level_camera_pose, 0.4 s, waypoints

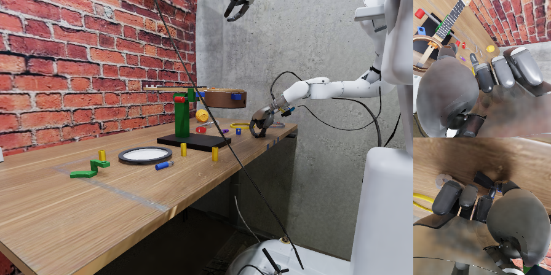R 238 234 1068, -1 100 0, 51 0 -86, 2, tips -55 -157 223, -57 -167 223, -30 -140 134, -6 -137 139, 10 -146 127. L 76 -246 919, -74 65 19, 31 7 95, 32, tips -60 150 218, -59 193 219, -28 153 120, -7 157 116, 12 161 110. Camera 242, 0 22 98, 100 0 0
R560559517499600500551500414002t500500500i500500500m500500500r500500500l500500500 L519438480426565519531507595032t500500500i500500500m500500500r500500500l500500500

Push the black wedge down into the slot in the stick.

R548526512486594531573531439000 L519438480426565519531507595033
